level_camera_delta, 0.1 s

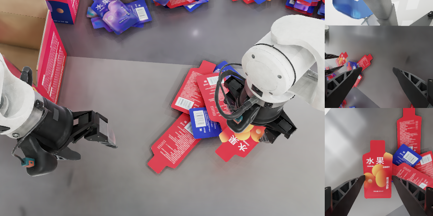R 174 723 273, 0 100 -7, -70 5 72, 65. L -123 667 209, 46 88 -7, -88 45 -12, 78. Camera 787, 0 92 39, 100 0 0

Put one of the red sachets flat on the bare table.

R539506444500460504496 L500500500500500500499
